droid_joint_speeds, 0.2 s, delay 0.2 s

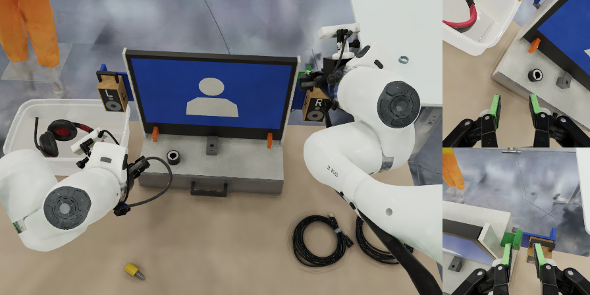R joints 38 -2 -26 -119 -5 170 6, 701 -254 353, 80 17 -58, 21 -98 0, 30. L joints -14 -15 -9 -144 45 167 -97, 527 173 188, 67 -6 -74, 41 -80 44, 41. Camera 24 -54 1009, 58 2 -82, 3 -100 0

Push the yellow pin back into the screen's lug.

[0.01, 0.02, -0.01, 0.01, 0.02, 0.00, -0.01, 0.65, -0.36, -0.11, 0.26, -0.13, -0.72, -0.35, 0.15, 0.52]
